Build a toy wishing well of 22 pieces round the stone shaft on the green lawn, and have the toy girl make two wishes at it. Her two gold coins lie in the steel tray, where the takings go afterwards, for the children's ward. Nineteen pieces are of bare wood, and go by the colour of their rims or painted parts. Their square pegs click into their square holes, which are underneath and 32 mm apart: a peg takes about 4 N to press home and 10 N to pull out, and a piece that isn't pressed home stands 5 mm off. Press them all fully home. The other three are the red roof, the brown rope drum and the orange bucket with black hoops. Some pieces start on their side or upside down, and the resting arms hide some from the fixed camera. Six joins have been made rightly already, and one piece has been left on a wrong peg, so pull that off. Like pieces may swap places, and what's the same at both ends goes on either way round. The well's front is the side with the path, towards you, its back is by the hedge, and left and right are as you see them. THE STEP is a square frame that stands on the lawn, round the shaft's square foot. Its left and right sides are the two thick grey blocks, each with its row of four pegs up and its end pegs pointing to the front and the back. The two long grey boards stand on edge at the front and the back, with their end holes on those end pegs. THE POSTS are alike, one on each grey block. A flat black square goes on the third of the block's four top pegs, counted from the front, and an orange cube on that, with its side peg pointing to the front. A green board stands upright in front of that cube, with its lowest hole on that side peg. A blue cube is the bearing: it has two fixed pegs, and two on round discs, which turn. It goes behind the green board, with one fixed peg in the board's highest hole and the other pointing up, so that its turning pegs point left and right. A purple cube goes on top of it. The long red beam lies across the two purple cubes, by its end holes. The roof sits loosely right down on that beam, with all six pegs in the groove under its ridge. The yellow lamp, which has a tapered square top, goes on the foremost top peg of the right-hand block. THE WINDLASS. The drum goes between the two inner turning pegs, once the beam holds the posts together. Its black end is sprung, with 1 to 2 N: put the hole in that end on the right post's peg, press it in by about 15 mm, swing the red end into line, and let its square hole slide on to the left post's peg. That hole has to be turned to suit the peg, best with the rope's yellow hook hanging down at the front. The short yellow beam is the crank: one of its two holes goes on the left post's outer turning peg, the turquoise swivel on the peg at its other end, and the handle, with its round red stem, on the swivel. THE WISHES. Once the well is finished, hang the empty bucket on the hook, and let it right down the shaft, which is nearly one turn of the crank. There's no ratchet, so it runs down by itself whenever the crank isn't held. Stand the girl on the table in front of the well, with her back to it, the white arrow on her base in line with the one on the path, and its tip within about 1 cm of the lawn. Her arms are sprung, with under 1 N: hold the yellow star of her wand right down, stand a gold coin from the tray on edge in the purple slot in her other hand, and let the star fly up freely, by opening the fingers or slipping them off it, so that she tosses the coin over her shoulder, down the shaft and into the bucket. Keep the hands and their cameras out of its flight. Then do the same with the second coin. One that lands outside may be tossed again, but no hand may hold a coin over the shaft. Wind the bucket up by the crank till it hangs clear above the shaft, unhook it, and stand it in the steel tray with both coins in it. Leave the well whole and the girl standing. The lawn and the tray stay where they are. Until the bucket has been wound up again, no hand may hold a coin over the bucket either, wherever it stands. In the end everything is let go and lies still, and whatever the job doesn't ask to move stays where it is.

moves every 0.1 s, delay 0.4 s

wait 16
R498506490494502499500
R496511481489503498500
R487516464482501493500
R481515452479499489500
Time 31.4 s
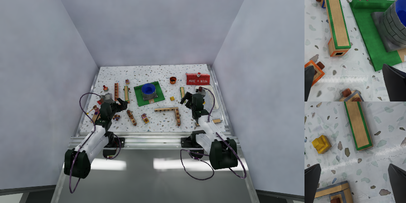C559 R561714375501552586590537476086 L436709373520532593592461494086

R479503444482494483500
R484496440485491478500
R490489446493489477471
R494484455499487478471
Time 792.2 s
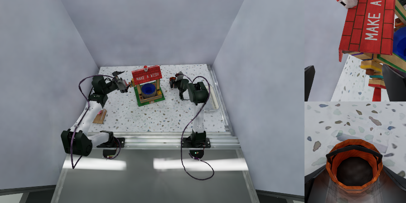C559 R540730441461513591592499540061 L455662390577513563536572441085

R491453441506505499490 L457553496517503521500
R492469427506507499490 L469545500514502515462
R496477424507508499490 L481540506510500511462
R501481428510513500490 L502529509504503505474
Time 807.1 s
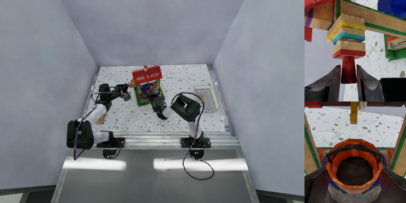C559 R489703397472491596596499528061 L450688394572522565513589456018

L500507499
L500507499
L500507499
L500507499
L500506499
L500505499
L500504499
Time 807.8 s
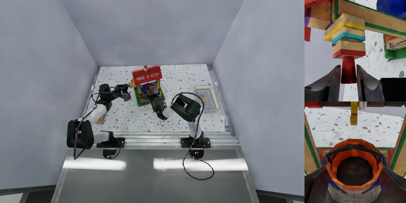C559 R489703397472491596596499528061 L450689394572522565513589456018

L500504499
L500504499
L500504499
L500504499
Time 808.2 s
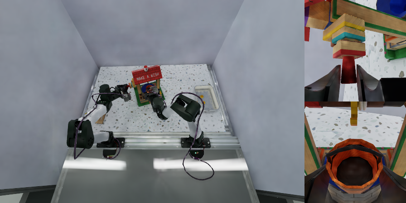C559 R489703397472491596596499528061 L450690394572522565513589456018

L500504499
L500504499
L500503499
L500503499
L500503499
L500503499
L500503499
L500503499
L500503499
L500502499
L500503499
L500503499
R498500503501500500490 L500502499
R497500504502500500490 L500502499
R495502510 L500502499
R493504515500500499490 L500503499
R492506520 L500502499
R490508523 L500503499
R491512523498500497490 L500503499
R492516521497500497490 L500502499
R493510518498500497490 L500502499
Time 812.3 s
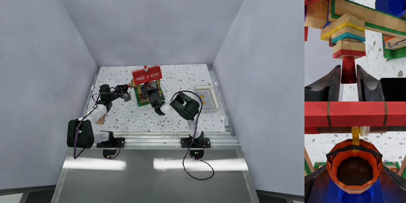C559 R487698405473489596596500527061 L450690394572522565513589455018

R499506501
R499506501
R499506501
R499505500
R499505500
R500505500
R499505500
R500505500
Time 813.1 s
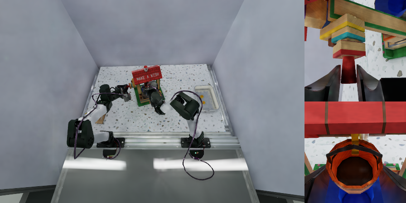C559 R486698406473489596596500527061 L450690394572523565513588455018

R500505500
R500505500
R500505500
R500505500
R500505500
R500504500
R500502500
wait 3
R499503503500499498490
R498507507499498495490
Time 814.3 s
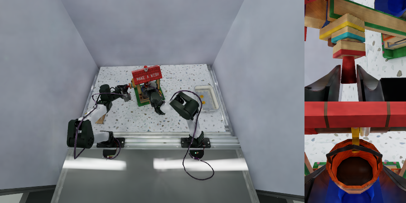C559 R486699406473490596596499527061 L450691394572523565513588455018

R497506510499499496490
R497503511
R497500509501500499490
R497499506
R498501504
R499501503502500501490
R499501503
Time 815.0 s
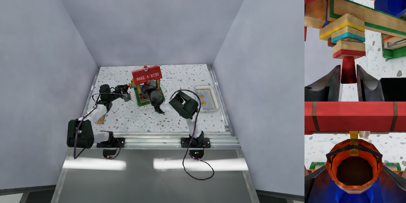C559 R486701409472491596596498528061 L450691394572523565513588455018

R499501503
R499499503
R499497503502500501490
R500495502
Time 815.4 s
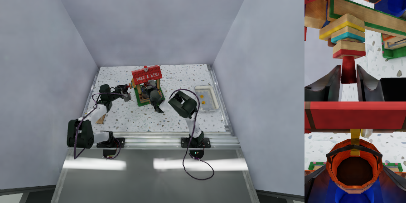C559 R485703410472492596596497528061 L450691394572523565513588455018

R500493500
R500493500
R500493500
R500493500
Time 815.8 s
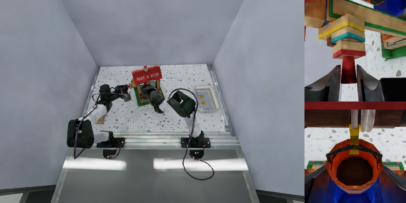C559 R485705411472492596596498528061 L450691394572523565513588455018

R500494500
R500494500
R500494500
R500494500
R500494500
R500494500
R500494500
R500494500
R500495500
R500495500
R500495499
R500495499
R501496499
R501496500
R501496500
R501496499
R500496499
R501496499
R501496500
R501496500
R501496499
R500496499
R501496499501500501526
R501496499501500501526
R501496500501500501524
R500496499
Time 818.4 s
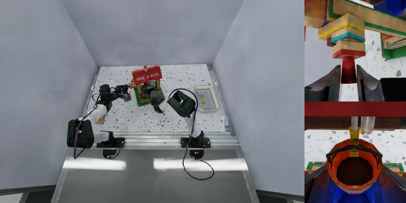C559 R485704411472491596596497528061 L450691394572523565513588455018

R501497499
R501498499
R501498499
R501498499
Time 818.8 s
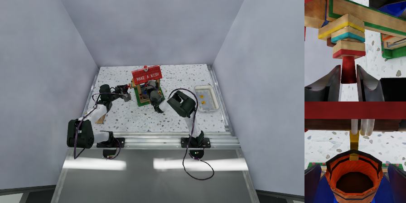C559 R485704411472491595596498528085 L450691394572523565513588455018

R501498499
R502500495
R503502491499500500500
R506502486500501500500
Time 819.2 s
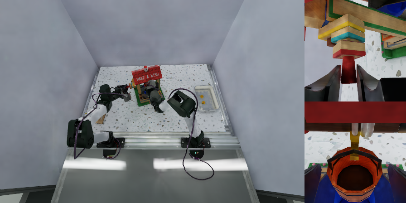C559 R485704411472491595596498528085 L450691394572523565513588455018

R510503482
R512503473
R513503468
R515502464
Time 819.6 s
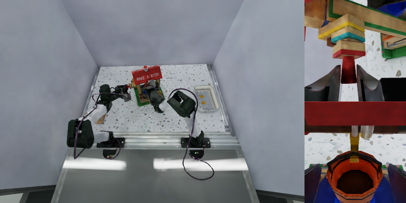C559 R485703411472490595596498528085 L450691394572523565513588455018

R516503464499503500500
R514505469499503499500
R511506474498503499500
R509508481498502498500
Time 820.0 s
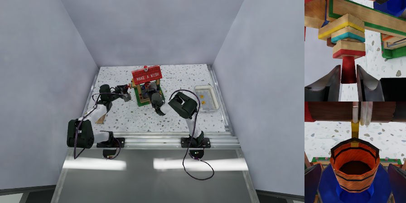C559 R487703405470490595595498530085 L450691394572523565513588455018

R509510485498502498500
R508510490498502498500
R508510492498502497500
R507509493498502497500
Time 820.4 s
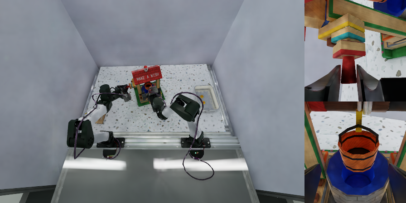C559 R488702397470489595595499530085 L450691394572523565513588455018

R507510493498501497500
R507510493498501498500
R507510493498501498500
R506509493498501498500
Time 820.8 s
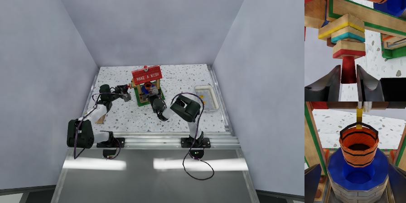C559 R488702395470489595595499530085 L450691394572523565513588455018

R506509493498501498500
R506510494498501497500
R506509494498501497500
R506510494498501497500
R506509494498501498500
R506510493498501498500
R506510493498501497500
R506510493497501497500
R506510493497501497500
R506510493497501497500
R506511494497501497500
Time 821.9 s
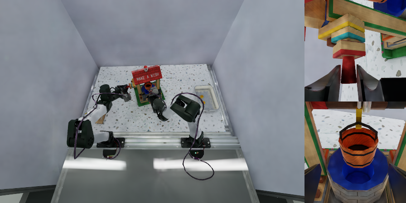C559 R489702395470489595595499530085 L450691394572523565513588455018

R506513494497501497500
R506513494497501497500
R506513494497501497500
R506513494497501497500
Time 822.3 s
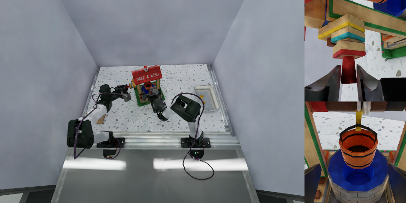C559 R489701395470488595595499530085 L450691394572523565513588455018

R506513494497501497500
R505511494497501497500
R503507496
R501503498
R501502499
R501502499
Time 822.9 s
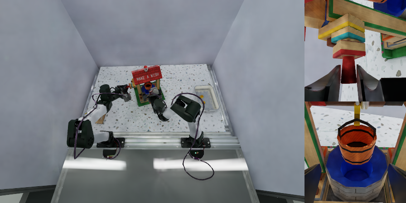C559 R490703394470490595595498530085 L450691394572523565513588455018

R501502499 L500504501
R501502499 L499508501500499501500
R501502499 L498511504
R501502499 L497514506500498501500
R500503499 L496515510500498502500
R500503499 L495517513500497502500
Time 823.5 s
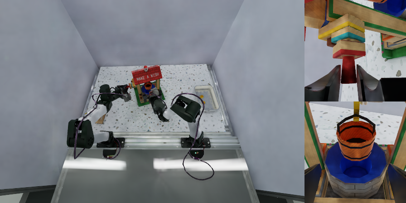C559 R490703394471490595596498529085 L450691394572523565513588455018

R500502500 L494512517500496502500
L493507520502496503500
L493504520502495503500
L492503521501495503500
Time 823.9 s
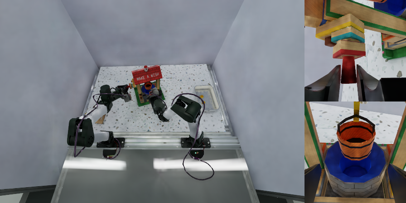C559 R490703394471491595596497529085 L450692395572522566513589456018

L492502522500495503500
L492501523499495503500
L492499522499495503500
L492497522499495504500
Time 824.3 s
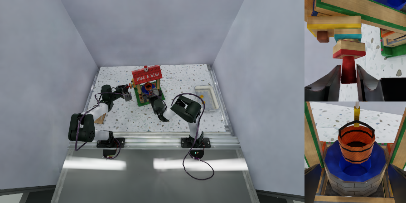C559 R490704393471492595596497529085 L449696398571523567513588455018

L492495521499495504500
L492493520500495504500
L493490518500495503500
L494487516500496503500
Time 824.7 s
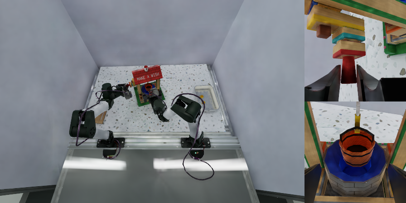C559 R490704393471492595596497529085 L448696402569524568514588454018

L494482514501496503500
L495478512502497502500
L496476510503498502500
L497474508503498502500
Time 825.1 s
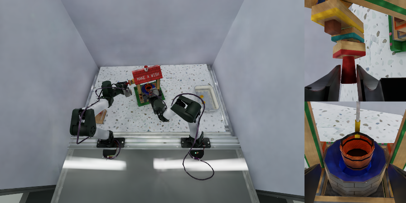C559 R490704393471492595596497529085 L447694405567526570514588454018

L499473504503499501500
L500471501504500501500
L502471497504501501500
L503474495503502500500
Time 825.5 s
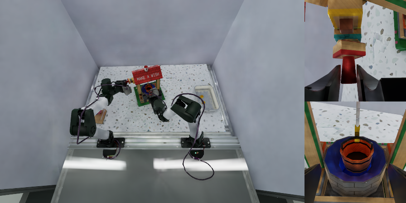C559 R490704393471492595596497529085 L446692407565528571514587453018

L504481492
L504487490499503500500
L504494488497503500500
L504498486497503500500
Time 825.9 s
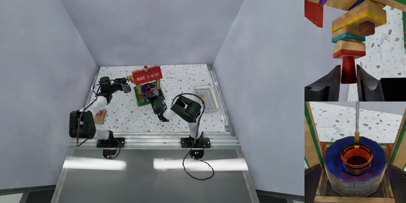C559 R490704393471492595596497529085 L446685407565525572514589456018

L504500486497502500500
L504501485498502500500
L503503486
L503504486499502500500
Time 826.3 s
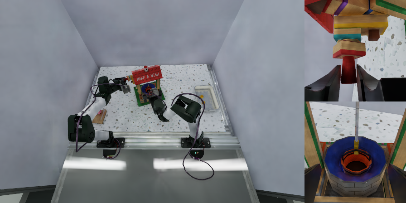C559 R490704393471492595596497529085 L447681404568523570514589457018

L503505487
L503504488501502499500
L503506488
L503507489501502499500
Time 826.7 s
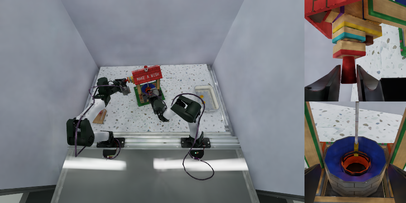C559 R490704393471492595596497529085 L449680399570524568513589456018

L503508491
L502508493
L502508494
L501509496499501500500
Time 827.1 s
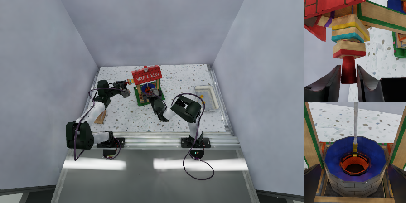C559 R490704393471492595596497529085 L449682396571523566513588455018

L501507498
L500506500
L500506500
L501506500
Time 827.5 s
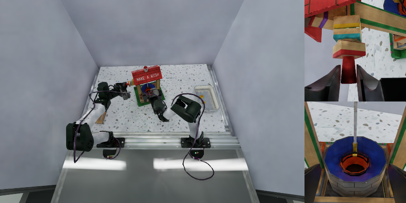C559 R490704393471492595596497529085 L450684394572522566513589457018

L500506500
L500506500
L500506500
L500506500
L500506500
L500506500
L500505500
L500505500
L501505500
L501505500
L500504500
L500504500
L500504500
L501504500
L500504500
L500504500
L500504500
L501504499
L501504499
L500504499
L500504500
L500504500
L501503499
L501503499
L500503499
L500503499
R501505504497500494500 L500503499498500500533
R501509509494500487500 L501503499498500500533
R507510511489500479500 L500503500498500500525
R511505513487499474500 L498503501
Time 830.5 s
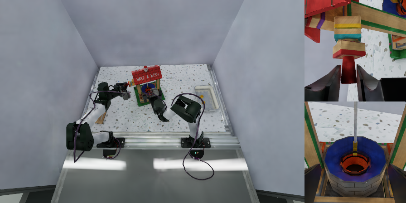C559 R490704393471492595596497529085 L450684394572522566513589456018

R520493511486499471500 L493507490496500501500
R526490508485498469500 L488511478493503501500
R535492501482498468500 L469508471489497499505
R541495495480498468500 L452502468486491497505
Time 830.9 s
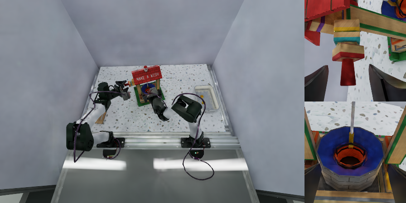C559 R492708395471502596595489529085 L451684393574522564512589456050

R547497490478498469467 L435510478475478494500
R551497488477498470467 L427522487465469490500
R558500488474499471477 L428525491461464487500
R564502487472501472500 L429522489461461485500
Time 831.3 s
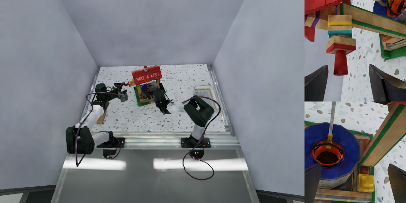C559 R500701399474519595591471531085 L446684388574524563514586451052

R571507487467502473500 L433521481461459485500
R575511485463504475500 L434520475462458484500
R580513484459506479500 L438519467463457484500
R582516482456508483500 L441519461463457484500
